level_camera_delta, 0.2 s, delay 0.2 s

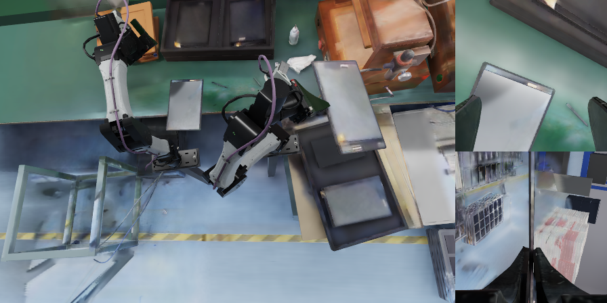R 157 696 286, 81 36 46, 38 -92 7, 3. L -423 828 601, 0 70 71, 87 -35 34, 76. Camera 1281, -14 96 23, 99 14 0

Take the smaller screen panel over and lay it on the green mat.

R487461568511454486497 L531491531523493477497
